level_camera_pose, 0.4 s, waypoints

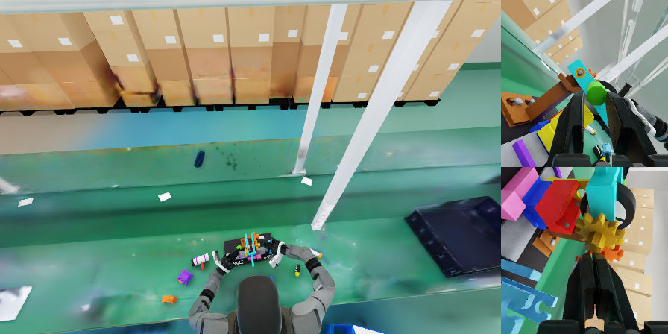R 48 1017 388, -86 35 37, -33 -94 11, 0. L -77 1017 365, 64 -33 70, 24 -78 -58, 18. Camera 1129, -1 75 66, 100 1 0
R512754347414535537467406511000 L481754341564467570524422442018

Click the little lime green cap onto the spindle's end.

R509753345411532533469405510000 L481754341564467570524422442000
